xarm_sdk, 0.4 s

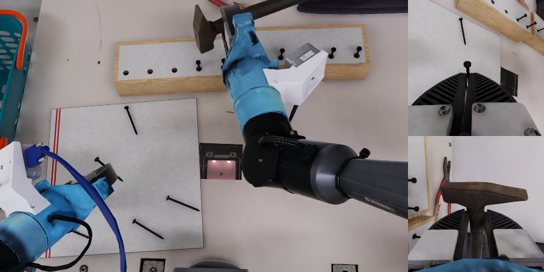R 395 20 153, 94 24 -23, 23 3 97, 20. L 189 194 83, 68 -33 -65, 15 -81 56, 2. Camera 1 -1 708, 37 8 -93, 4 -100 -7
right.set_servo_cartesian([394.8, 19.8, 152.6, 103.2, -1.5, 103.8])
right.set_gripper_position(174)
left.set_servo_cartesian([188.9, 194.1, 83.3, 139.2, -30.3, 34.0])
left.set_gripper_position(14)

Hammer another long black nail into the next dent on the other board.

right.set_servo_cartesian([394.8, 19.7, 152.6, 103.2, -1.4, 103.8])
right.set_gripper_position(0)
left.set_servo_cartesian([245.6, 168.8, 113.6, 151.2, -59.9, 6.0])
left.set_gripper_position(0)
